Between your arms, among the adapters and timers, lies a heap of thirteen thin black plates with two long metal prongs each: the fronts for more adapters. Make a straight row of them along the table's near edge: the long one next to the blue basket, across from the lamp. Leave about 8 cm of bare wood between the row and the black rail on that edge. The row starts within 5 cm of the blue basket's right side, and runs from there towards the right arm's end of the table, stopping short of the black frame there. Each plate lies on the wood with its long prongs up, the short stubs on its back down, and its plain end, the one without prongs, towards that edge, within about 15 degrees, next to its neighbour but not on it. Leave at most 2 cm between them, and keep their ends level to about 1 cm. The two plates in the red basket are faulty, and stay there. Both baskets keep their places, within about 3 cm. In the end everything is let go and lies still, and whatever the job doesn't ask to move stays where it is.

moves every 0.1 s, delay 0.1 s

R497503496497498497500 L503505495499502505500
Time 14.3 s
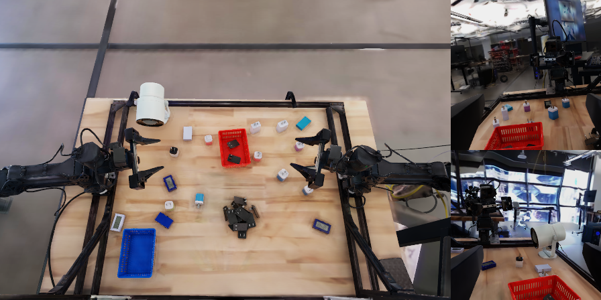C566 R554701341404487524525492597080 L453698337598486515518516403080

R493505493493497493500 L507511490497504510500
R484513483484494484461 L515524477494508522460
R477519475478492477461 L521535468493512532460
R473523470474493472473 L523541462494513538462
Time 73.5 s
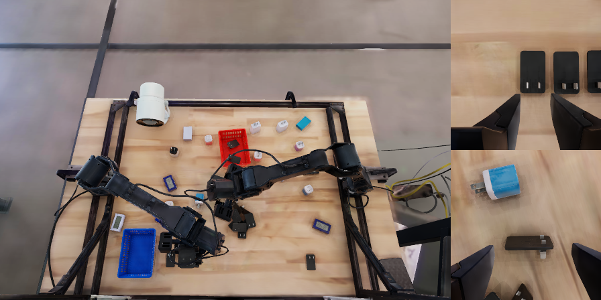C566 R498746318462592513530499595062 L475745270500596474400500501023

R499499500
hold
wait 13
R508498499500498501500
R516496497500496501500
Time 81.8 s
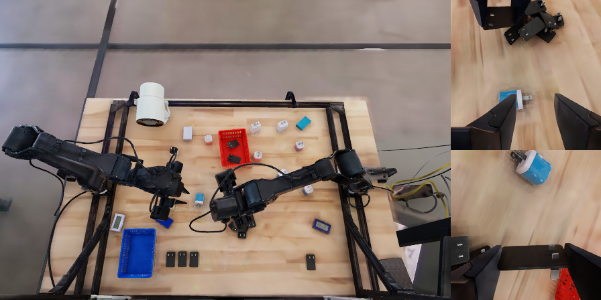C566 R503737314466586538447449568050 L470729310566574487479501402029

R510481494535455476500 L516493503489494507500
R510482494536456474500 L529487505478489512500
R509482494536458473500 L541481505469483517500
R509482494535460472500 L547479506465480520500
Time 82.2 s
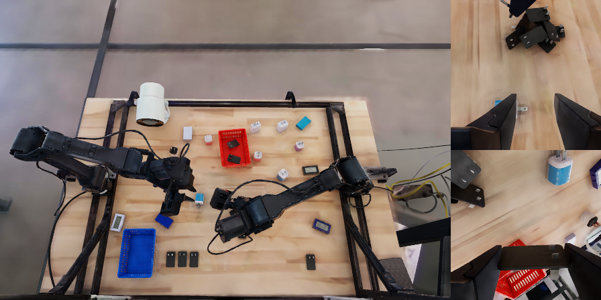C566 R506730312465576554411455505050 L478725311559578479491480402029

R506486495526471479500 L549478506463478521500
R504491497517482487500 L548478505463478521500
R502496499507493495500 L535485504474484515500
R501499500502498498500 L522490502484490510500
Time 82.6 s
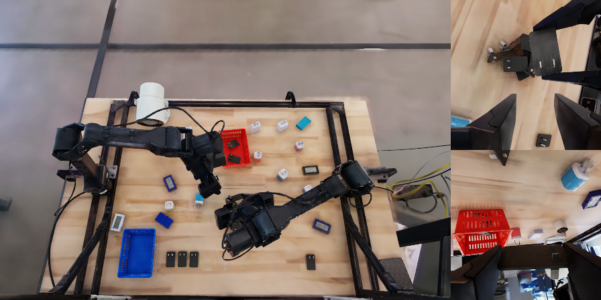C566 R508725310461566564410485460050 L498716314546576454535437430029

L509496501493496504500
L503498500497499501500
hold
hold
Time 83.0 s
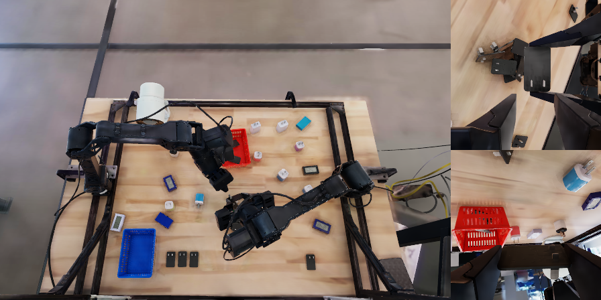C566 R509725311461567564409485460050 L501716314545575452538435434029

hold
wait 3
L502503497
L504505495499499500500
L507510490499498499500
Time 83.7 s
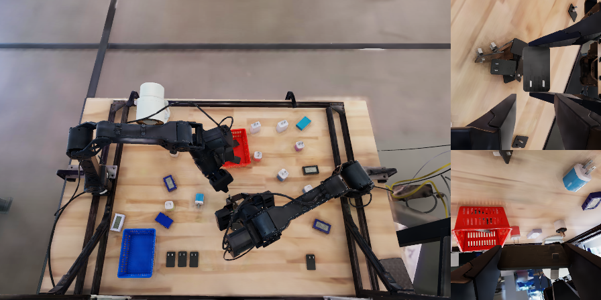C566 R509725311461567564409485460050 L501716313546575452538435434029

L509513487499497498500
L509513488
L508511491
L506507496
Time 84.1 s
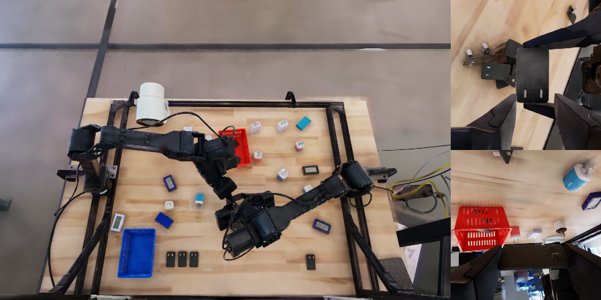C566 R509725310461567564409485460050 L505721309548574452539433436029

L504506498
L501503498500500500480
L500501499500500500480
L500501500500500500487
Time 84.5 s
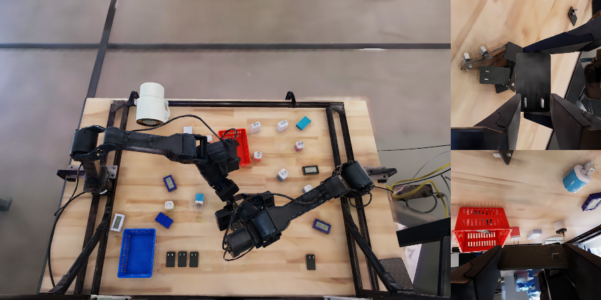C566 R509725310461567564409485460050 L506722309549573453538433436019

L501500500500500500495
L500500500500500500495
L500501500500500501495
R500500500500500500515 L500500499500500500504
R500500500500500500515
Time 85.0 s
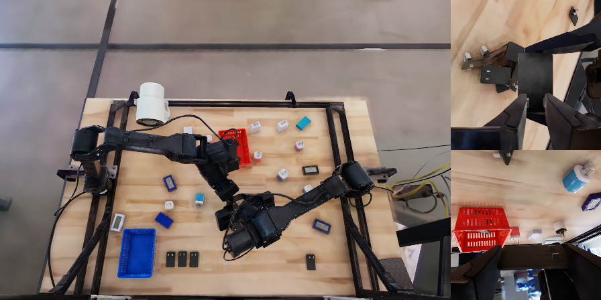C566 R509725310461567564409485460053 L506722308548574453539434436014

R500500500500500500511
hold
hold
hold
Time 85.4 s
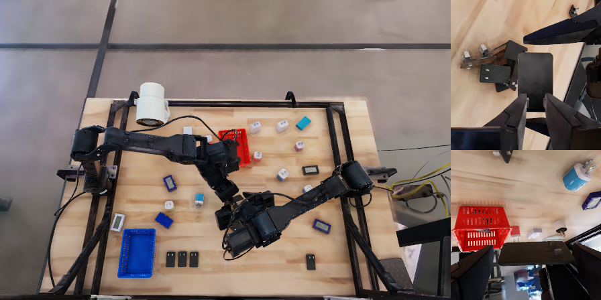C566 R509725311461567564409485460064 L505723308548574452538433436014

hold
R502497497 L499501503
R503494494 L497504504
R511490489495503503500 L485502506
R519487486491507505500 L473499507
R531495492479517512466 L460495503502503499490
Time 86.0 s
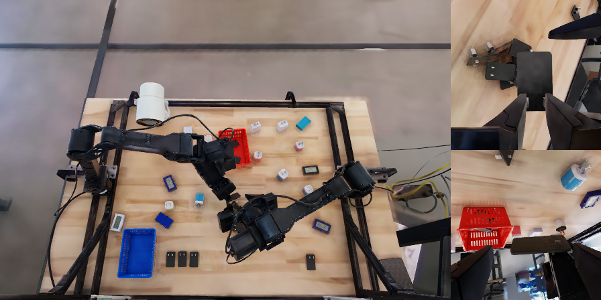C566 R512721307461568562409479465065 L501722310550573453538433436015

R540503499468525517466 L452494498504506500504
R542509504462531520477 L467503482513521495500
R544509504460532519495 L482517471521534492500
R545509504461533517500 L493526462525545489500
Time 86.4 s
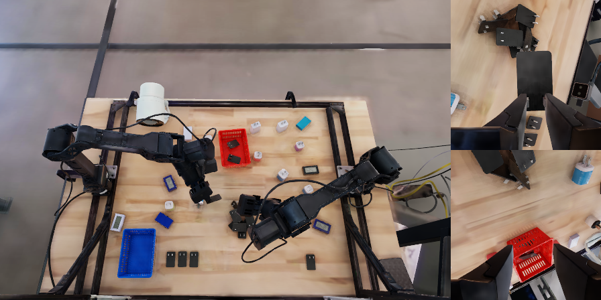C566 R527723307463583543411455511031 L487722306542577452523440424014

R545509505460533516500 L497528461526548489500
R544509504460532513500 L498530460524551488500
R544508504460531511500 L498529460523553488500
R543507504461530509500 L498529460521555489500
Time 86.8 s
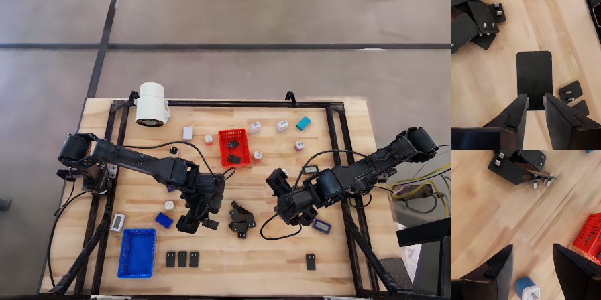C566 R547726310457590508445467576031 L486735288521588457447473419015

R542508504462528507500 L499529459520556490500
R529505502472519504500 L499528461518556491500
R519504501483511502500 L498528462516555492500
R508501501493504501500 L499519473511540494500
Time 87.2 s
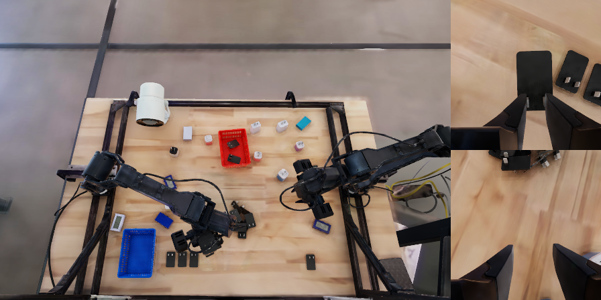C566 R559728311451587488471497596031 L485745275505595468405494469015

R502501500 L499513483507525497500
L500505493503510499500
L500502498501504500500
hold
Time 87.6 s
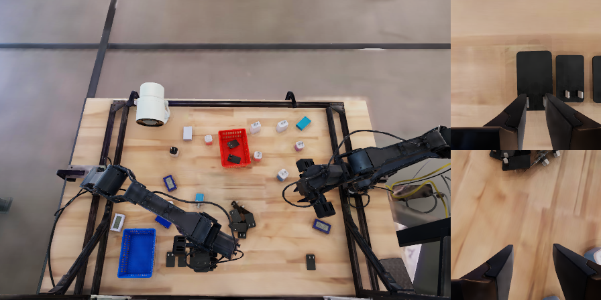C566 R560728312450586486474501596031 L485749268499597476400499501015

hold
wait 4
L500505500
L500509500500501499500
L501515501501502499500
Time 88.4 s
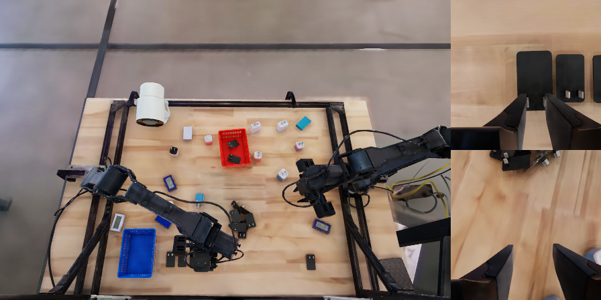C566 R560728312450586486474501596031 L485751269499597475400499501015

L501519500
L500514500
L500508501
L501502500500501499514
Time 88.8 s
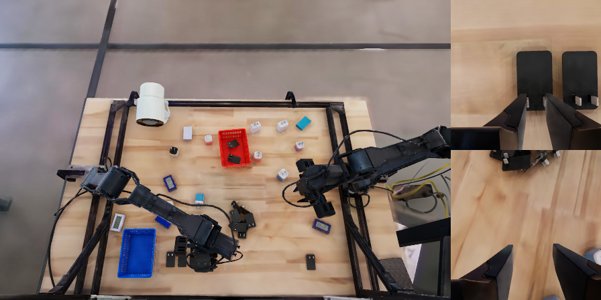C566 R560728312450586486474501596031 L485756269499597476400499502015

L500501500500501500509
L499501500500501500505
hold
hold
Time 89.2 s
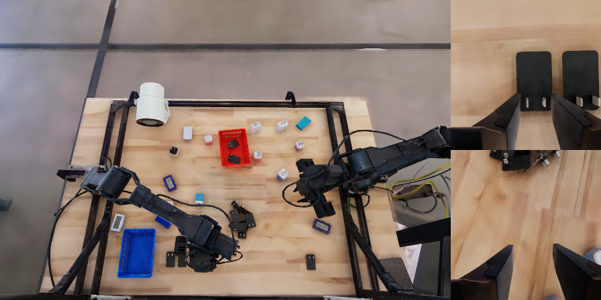C566 R560728312450586486474501596031 L485757269499597476400500503024

hold
L500494501
L500488501
L502476503500497500500
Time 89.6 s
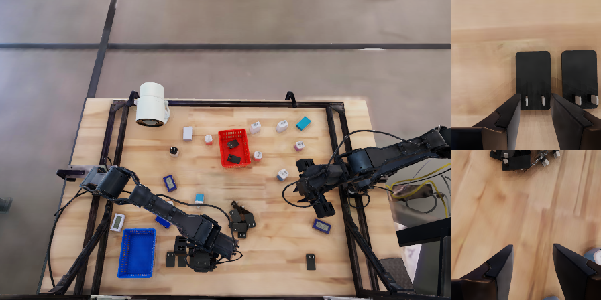C566 R560728312450586486474501596031 L485755269499597476400500503024

L502467506500495501500
L509475517500477503538
L516486528501460505538
L522497535501446507527
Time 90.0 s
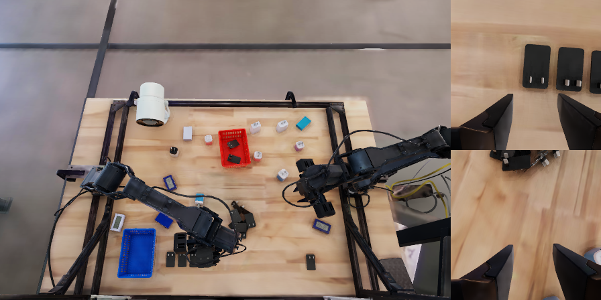C566 R560728312450586486474501596031 L487746273501597476401497484044

L524500537500441508508
L525501539498439507500
L525501540498438506500
L525501539497438506500
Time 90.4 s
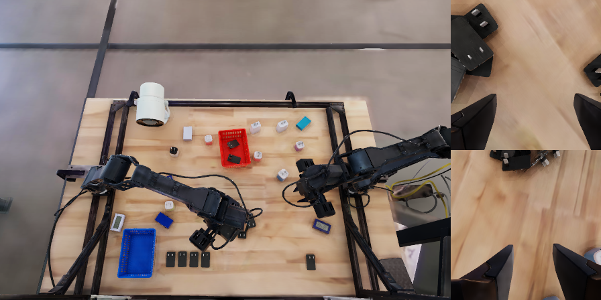C566 R560728312450586486474501596031 L496746288508598482446489416061

L525502539496438505500
L525501538495439503500
L524501538494440503500
L518501528496456502500
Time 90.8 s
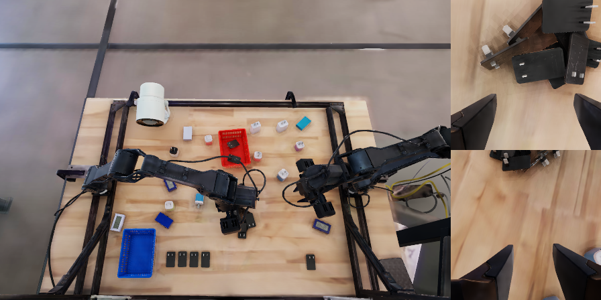C566 R560728312450586486474501596031 L507746306515598490539485409061

L511501518498471501500
L505501506499488500500
L501501502500497500500
hold
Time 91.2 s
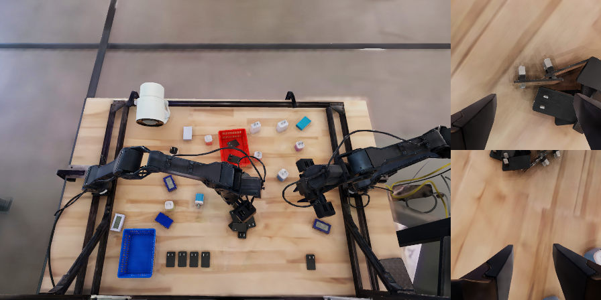C566 R560728312450586486474501596031 L510747310517598493561484422061

hold
hold
hold
L502505499
L503509496499500500500
